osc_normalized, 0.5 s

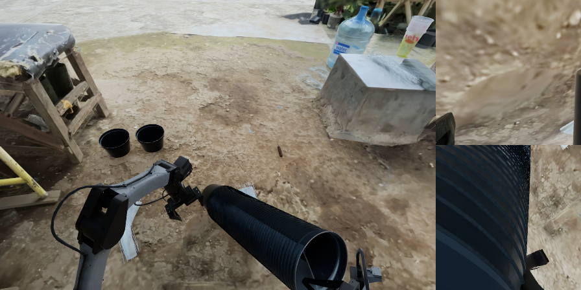R 44 -255 307, 62 62 -48, -42 -25 -87, 6. L 349 49 58, -15 -37 -92, 51 -82 26, 97. Camera -73 -35 861, 70 -2 -71, -1 -100 3

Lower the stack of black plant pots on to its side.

[0.005, 0.000, 0.006, 0.002, -0.002, -0.011, 1.00, -0.002, -0.003, -0.001, 0.011, -0.009, 0.001, -0.99]
